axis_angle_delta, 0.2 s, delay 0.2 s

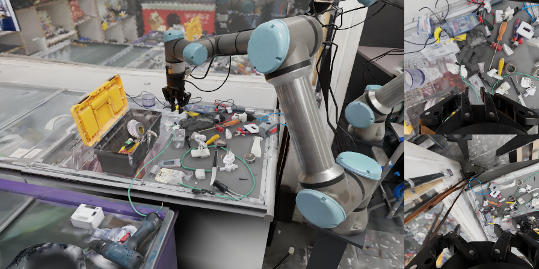R 379 -231 418, 50 0 -87, 2 100 1, 88. L 709 215 143, 0 1 -100, -100 1 0, 34. Camera 26 1079 708, 46 -71 -53, -84 -54 0

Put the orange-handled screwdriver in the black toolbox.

left position: -9.2 -16.0 -5.4; rotation: -0.04 -0.01 -1.00 14.8; gripper: 3.5
